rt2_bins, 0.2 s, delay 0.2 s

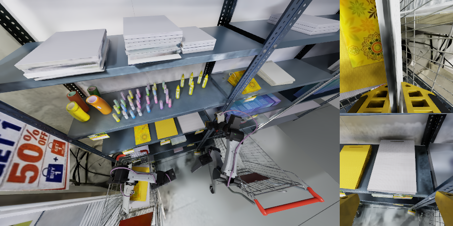R 193 -268 307, 84 1 -54, 0 -100 -2, 94. L 115 526 -184, 12 44 -89, 22 86 45, 8. Camera -81 194 970, 56 -22 -80, -37 -93 0

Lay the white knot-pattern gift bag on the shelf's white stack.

0 128 128 128 128 128 128 0 128 128 128 128 128 128 254
